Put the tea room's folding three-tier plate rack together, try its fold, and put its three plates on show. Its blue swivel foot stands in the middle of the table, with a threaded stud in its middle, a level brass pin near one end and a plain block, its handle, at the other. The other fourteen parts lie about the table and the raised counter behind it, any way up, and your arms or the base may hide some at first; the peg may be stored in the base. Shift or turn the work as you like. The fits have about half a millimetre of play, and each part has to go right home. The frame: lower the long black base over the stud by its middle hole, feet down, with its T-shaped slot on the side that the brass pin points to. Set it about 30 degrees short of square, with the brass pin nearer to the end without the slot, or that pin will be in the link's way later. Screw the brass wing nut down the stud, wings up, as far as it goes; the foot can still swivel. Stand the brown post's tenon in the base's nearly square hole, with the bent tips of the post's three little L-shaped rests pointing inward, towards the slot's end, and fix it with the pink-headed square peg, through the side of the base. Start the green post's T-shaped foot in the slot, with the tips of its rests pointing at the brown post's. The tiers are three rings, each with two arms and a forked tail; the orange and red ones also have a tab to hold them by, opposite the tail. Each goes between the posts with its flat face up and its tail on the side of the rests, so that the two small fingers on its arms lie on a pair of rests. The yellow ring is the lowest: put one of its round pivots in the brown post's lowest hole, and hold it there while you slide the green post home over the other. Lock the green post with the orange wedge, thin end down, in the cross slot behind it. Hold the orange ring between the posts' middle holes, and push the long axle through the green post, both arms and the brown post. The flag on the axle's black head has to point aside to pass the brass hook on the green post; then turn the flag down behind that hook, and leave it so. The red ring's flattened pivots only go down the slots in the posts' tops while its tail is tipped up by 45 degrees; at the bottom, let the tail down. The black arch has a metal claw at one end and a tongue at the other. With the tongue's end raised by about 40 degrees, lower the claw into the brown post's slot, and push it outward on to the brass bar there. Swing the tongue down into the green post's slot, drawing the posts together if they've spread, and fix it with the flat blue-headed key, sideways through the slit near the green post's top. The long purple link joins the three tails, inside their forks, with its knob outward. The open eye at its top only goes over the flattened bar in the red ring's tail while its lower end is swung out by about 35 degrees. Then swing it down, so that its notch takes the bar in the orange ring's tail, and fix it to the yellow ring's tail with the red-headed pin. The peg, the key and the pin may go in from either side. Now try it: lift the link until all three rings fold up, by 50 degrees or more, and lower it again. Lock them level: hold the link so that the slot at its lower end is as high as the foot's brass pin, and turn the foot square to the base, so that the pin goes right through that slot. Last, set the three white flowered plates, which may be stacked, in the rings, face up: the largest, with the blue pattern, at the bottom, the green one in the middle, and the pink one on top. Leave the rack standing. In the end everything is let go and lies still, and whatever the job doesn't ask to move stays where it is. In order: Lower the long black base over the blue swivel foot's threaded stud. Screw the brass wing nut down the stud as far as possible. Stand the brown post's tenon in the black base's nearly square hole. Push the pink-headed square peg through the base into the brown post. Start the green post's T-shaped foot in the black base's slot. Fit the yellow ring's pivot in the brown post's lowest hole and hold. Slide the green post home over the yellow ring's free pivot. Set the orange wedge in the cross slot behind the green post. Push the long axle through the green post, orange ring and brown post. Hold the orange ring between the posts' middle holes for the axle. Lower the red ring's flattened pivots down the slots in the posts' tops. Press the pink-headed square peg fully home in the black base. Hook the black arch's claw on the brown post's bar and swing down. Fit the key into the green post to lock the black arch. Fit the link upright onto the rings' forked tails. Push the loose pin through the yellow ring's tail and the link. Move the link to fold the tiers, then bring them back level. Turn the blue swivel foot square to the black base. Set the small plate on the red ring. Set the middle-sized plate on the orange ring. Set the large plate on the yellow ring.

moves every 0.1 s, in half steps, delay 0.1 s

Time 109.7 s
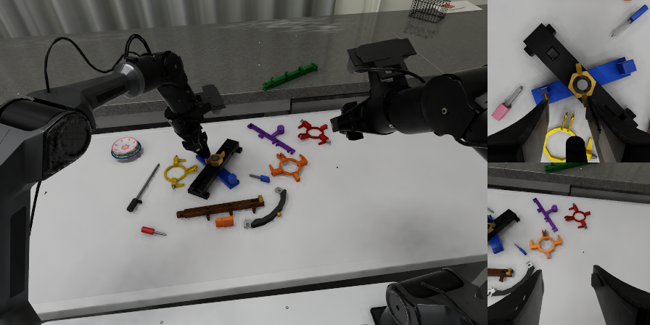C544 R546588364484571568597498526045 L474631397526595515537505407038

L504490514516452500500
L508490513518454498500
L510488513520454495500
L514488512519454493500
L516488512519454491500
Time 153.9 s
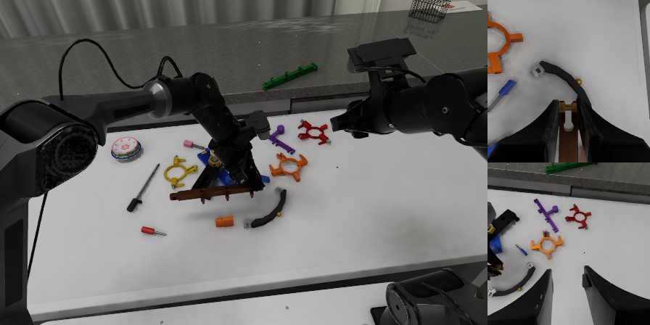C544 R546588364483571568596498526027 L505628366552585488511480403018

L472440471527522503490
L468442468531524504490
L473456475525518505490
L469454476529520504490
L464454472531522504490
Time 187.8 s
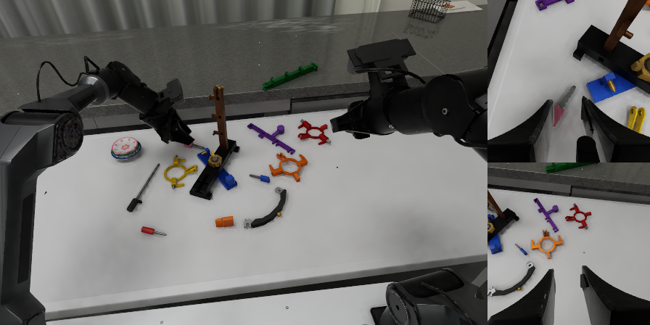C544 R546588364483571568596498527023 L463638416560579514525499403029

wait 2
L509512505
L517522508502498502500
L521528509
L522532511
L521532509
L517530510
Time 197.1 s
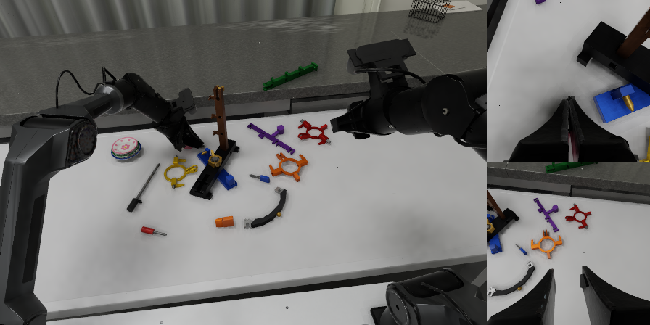C544 R546589364483571568596498526023 L468646417560579515526498404010

L498500500500500500520
hold
L500496502
L500496502
hold
L500496502
hold
L492488499
L483478496
L473462491
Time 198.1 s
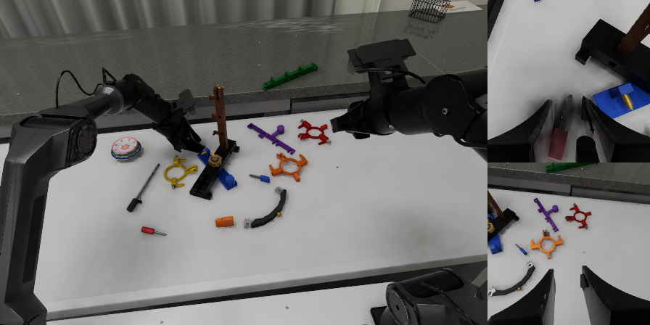C544 R546589364483571568596498526023 L468645417560579515526499403029

L462450487
L470458488
L482472486
L492490487
L496498488494502501500
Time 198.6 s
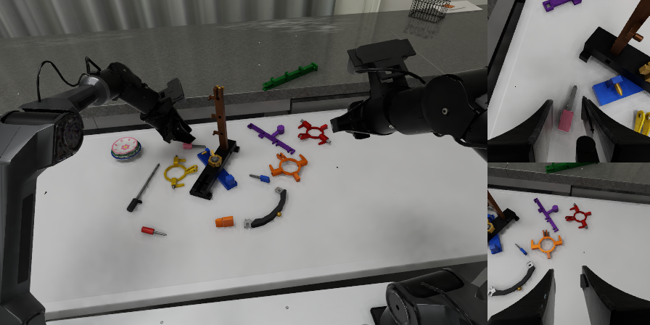C544 R546589364483571568596498526023 L463638417560578518527501404029

L498500488
L499500490
L499498492
L499498492
L499498494
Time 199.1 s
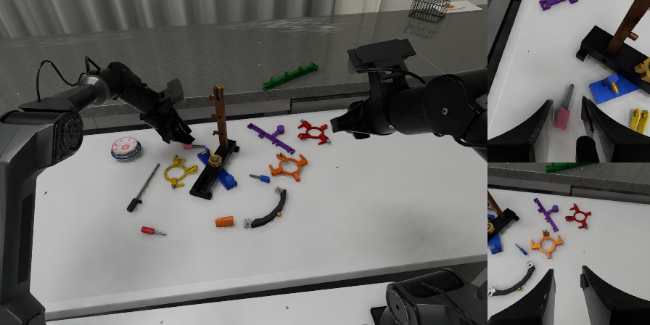C544 R546589364483571568596498526023 L463638416559579516527499404029

hold
hold
hold
hold
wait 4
L498494502503500492496
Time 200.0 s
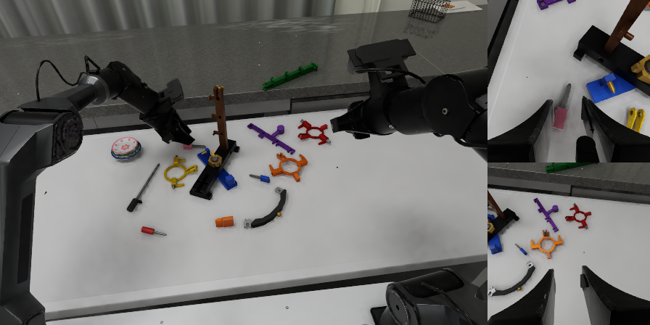C544 R546589364483571568596498526023 L463638415559579515526498404029

L498486502506498483500
L498494502508498481500
L499506504506498481500
L501516506506498483500
L501518506504496487500
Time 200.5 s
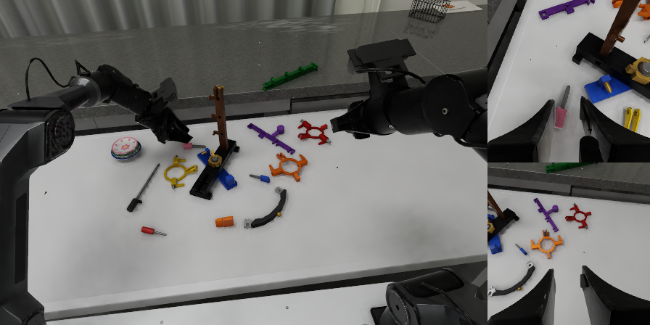C544 R546589364483571568596498526023 L462636415566573517526499403026

L502518504503496492500
L504514501
L506510499
L504508499
L504508499
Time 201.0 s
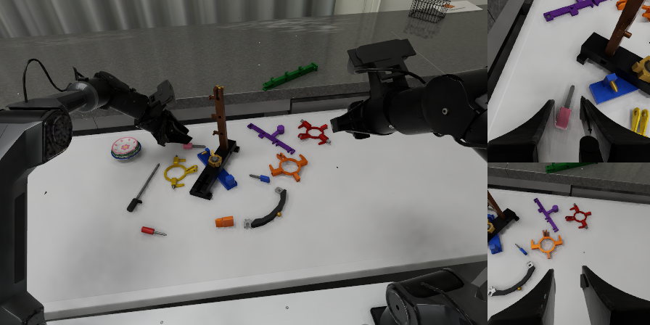C544 R546589364483571568596498526023 L462638416569570520528500404026

L504506499
L504504499
L502504500
L502504500
L502504500
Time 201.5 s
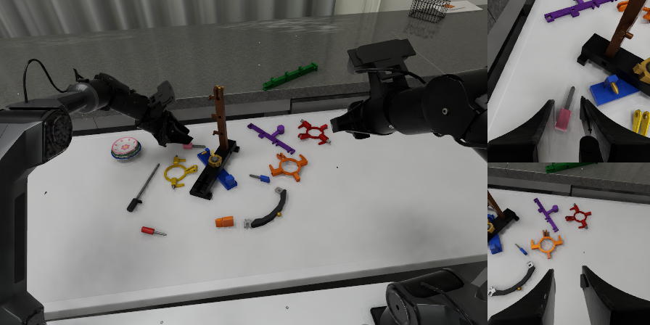C544 R546589364483571568596498526023 L462638416569569520528500404026

hold
hold
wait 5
L510510503
L521520503
L525524505500502500500
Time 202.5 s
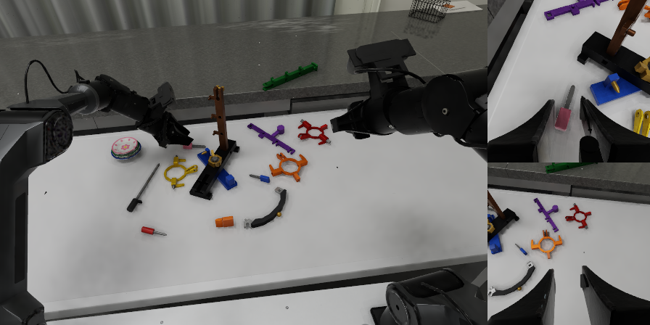C544 R546589364483571568596498526023 L462640416569569520529499404026

L527522505
L523514505
L519510506
L517506506
L517506504
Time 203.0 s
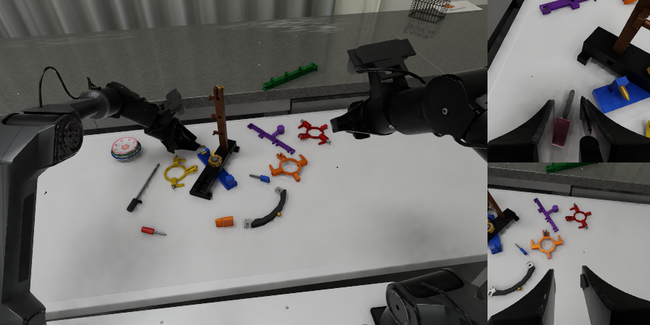C544 R546589364483571568596498526023 L466645417569570519528498404026

L517506504
L515506504
L510502503
L506496503
L504494501
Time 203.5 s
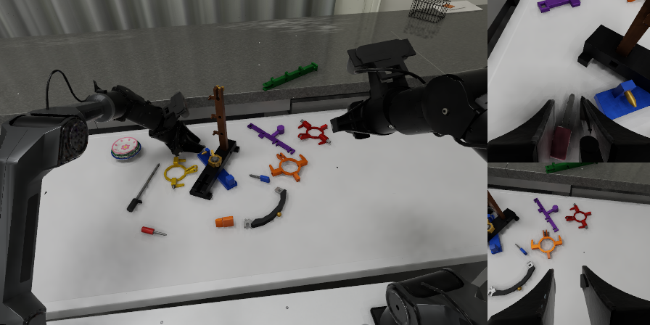C544 R546589364483571568596498526023 L468647417569570519528498404026

L504494501
L504494501
L504494501
L504494501
L502496500
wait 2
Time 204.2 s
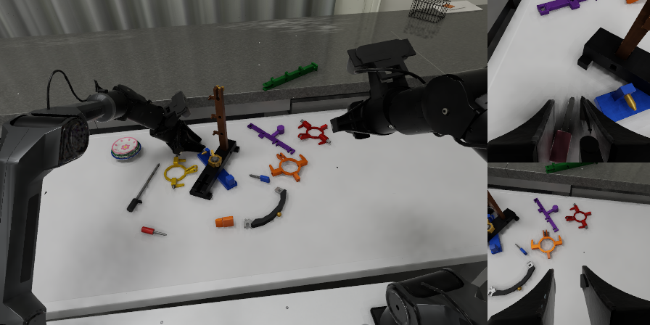C544 R546589364483571568596498526023 L469646417569569519528499404026

L500498500500500500474
L500498500500500500474
L500498500500500500489
L500498500500500500490
L500498500500500500490
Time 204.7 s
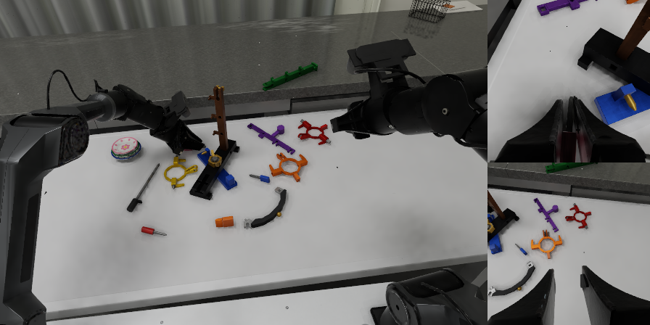C544 R546589364483571568596498526023 L469646417569569519528499404011

L500500500500500500490
hold
hold
hold
hold
L500498500500500500515
L500500500500500500515
L500500500500500500511
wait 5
L490490497
L481482494
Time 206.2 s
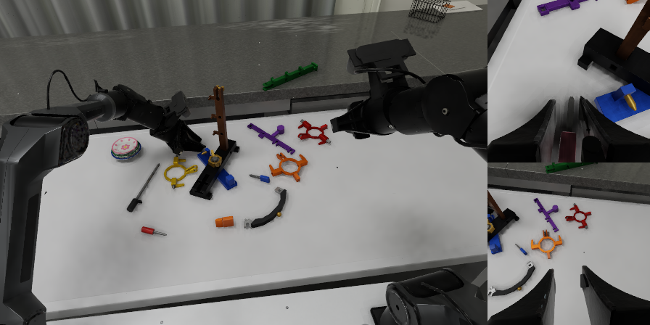C544 R546589364483571568596498526023 L469646417569569519528499404024

L466470488
L453464482
L459472481
L474482485
L488496487494504501500
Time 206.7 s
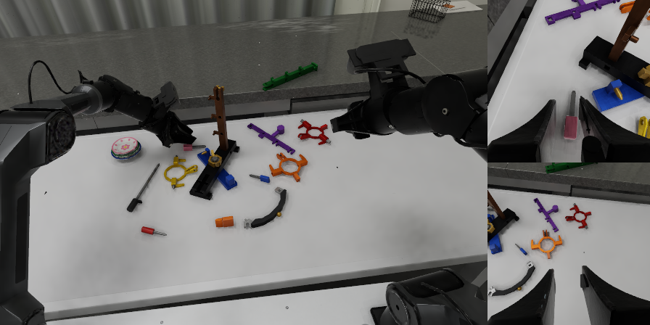C544 R546589364483571568596498526023 L463638417569569522529501404024

L494506487494504501500
L497508490494502499500
L497508492
L497508492
L499508492
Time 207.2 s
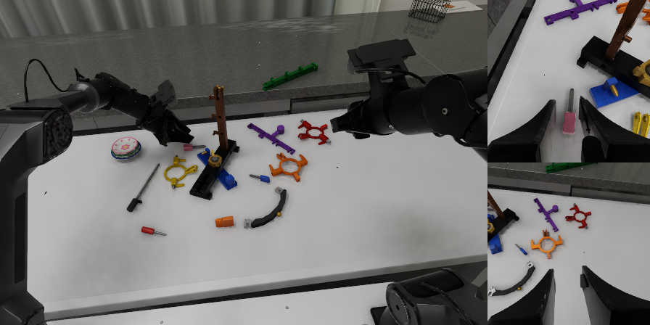C544 R546589364483571568596498526023 L463637416570569520528500404024

L499508494
L498508496
L498508496
L498506498
L498506498
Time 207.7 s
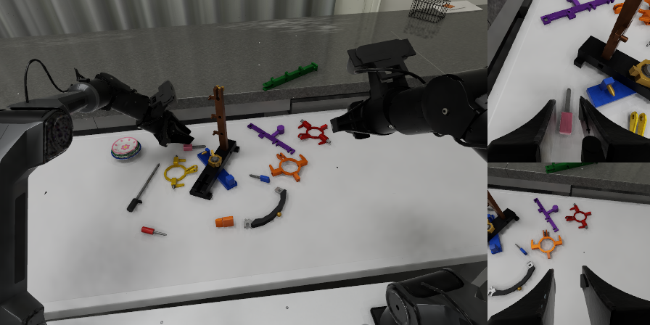C544 R546589364483571568596498526023 L463638415570569519527499404024

L498504498
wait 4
L504504501500490502500
L510508503500478502500
L513508506502468502500
L516500512506466499500
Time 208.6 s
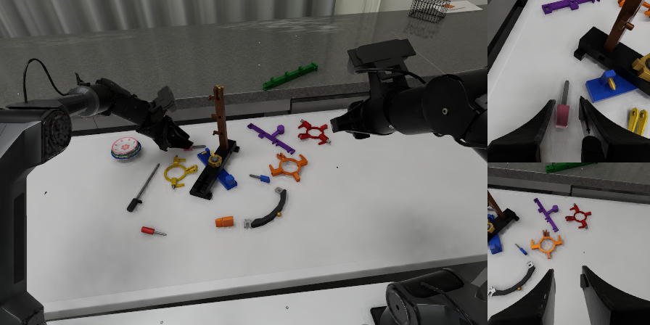C544 R546589364483571568596498526023 L462642414567571523536496407024

L520502516506476499500
L521506520506488499500
L518506518506494501500
L516510516
L514508514
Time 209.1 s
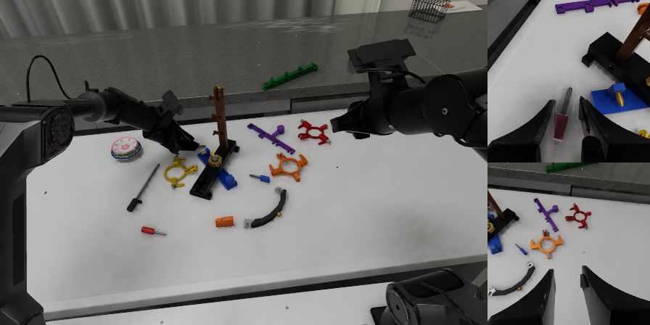C544 R546589364483571568596498526023 L465643415565570530545497411024

L514508514
L514506516506500503500
L514508516506500503500
L514506514
L510500513506502501500
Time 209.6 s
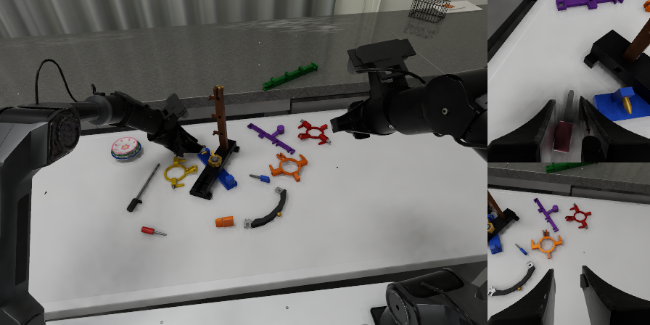C544 R546589364483571568596498526023 L467646416565570530545497411024

L508494513506502501500
L506490513506500501500
L506490511506500501500
L505490509506500503500
L503492510
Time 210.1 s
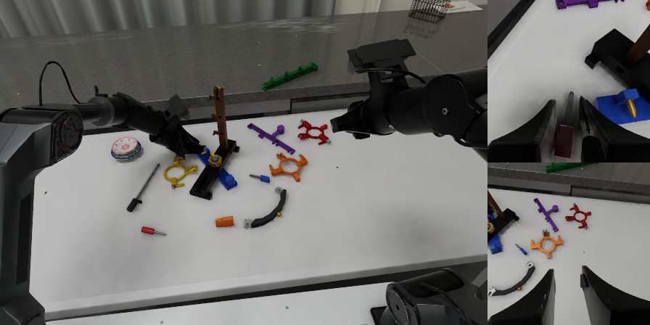C544 R546589364483571568596498526023 L468647417565570531545497411024

L503494508
L501496504
hold
L498498500500502502475
L498498500500502500475
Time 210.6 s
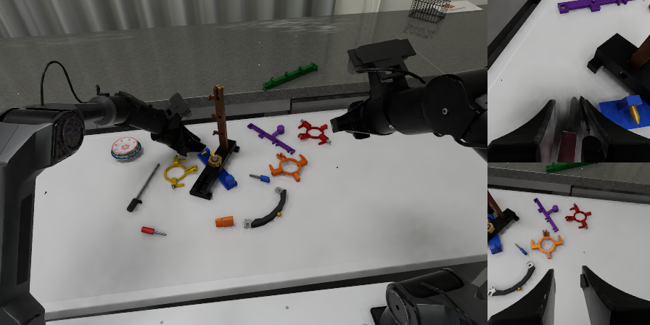C544 R546589364483571568596498526023 L468646418564570532545499411011

L498498498500500500489
L500500498500500498489
L500500498498500498489
hold
hold
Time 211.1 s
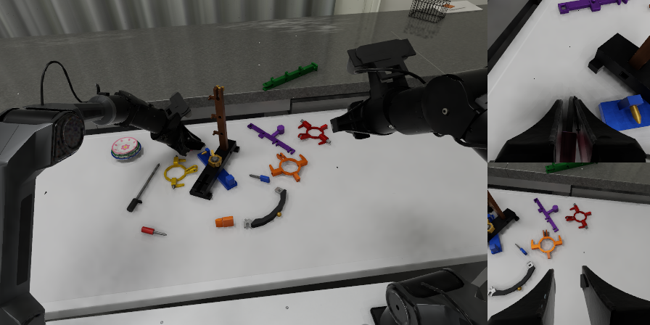C544 R546589364483571568596498526023 L468646418564570532545500411011

hold
hold
hold
hold
hold
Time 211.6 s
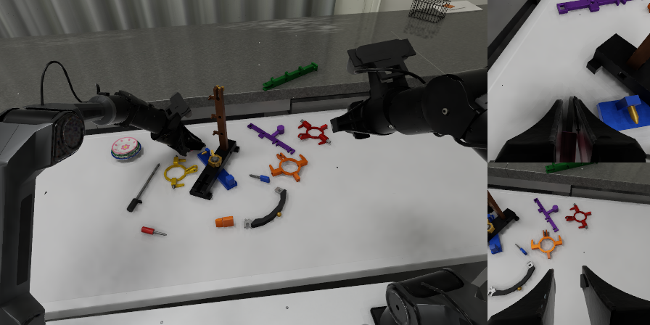C544 R546589364483571568596498526023 L469646418564570532545499411011

hold
hold
L500500500502500500515
L500500500502500500515
L500502500500500502511
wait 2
